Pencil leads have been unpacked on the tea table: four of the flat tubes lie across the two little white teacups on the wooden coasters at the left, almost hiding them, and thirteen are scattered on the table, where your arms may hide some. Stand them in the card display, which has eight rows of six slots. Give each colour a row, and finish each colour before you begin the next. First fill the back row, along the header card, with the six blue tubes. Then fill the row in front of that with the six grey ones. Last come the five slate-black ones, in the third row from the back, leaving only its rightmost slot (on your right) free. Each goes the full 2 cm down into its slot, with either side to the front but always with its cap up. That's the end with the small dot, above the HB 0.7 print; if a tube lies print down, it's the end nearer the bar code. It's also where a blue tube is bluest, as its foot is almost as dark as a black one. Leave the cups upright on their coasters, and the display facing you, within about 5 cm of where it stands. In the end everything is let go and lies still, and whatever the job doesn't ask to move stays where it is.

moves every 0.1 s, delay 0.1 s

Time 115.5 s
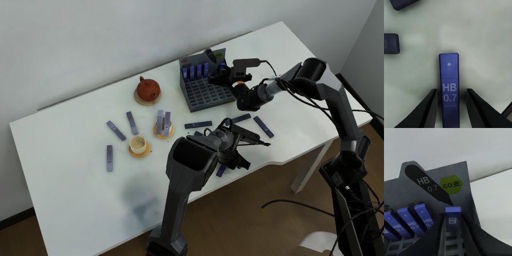C557 R528756479467529590594521527017 L530781392508598516588501452031

R490487499504498503490
R491487499504498502490
R491487499504498502490
R491488499504498502490
R492488499503498502490
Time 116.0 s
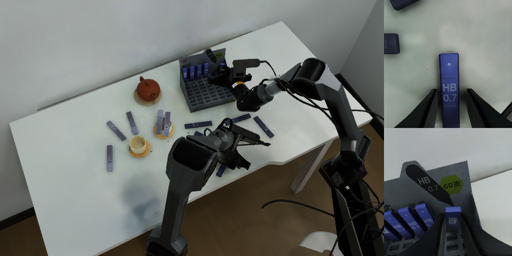C557 R528757479467528590594521528017 L530781392508598516588501452031

R494489500503499502490
R496489501503500502490
R498490503502501502490
R500490504502501502490
R501492503
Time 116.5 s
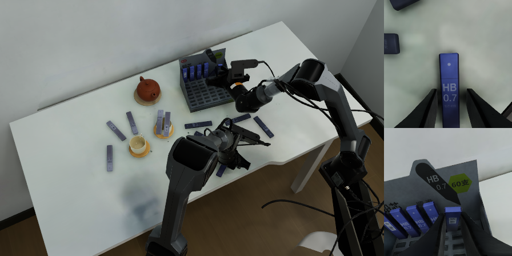C557 R526756478464527589593521530017 L530781392508598516588501452031

R502494503
R502495502
R502495502
R501495501
R500496501
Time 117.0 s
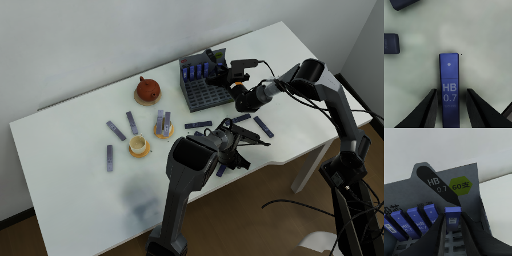C557 R526755478465526590593522530017 L530781392508598516588501452031

R500497501
hold
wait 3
R501504504
R501509508500502499490
R501512506
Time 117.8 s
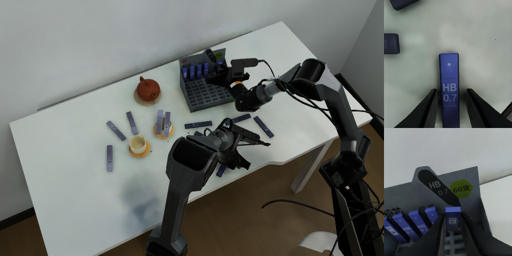C557 R525754479465525590593522530017 L530781392508598516588501452031

R501517503499501498490
R503518500498500497490
R503515498498500497490
R503511497498499498490
R503510496498499498490
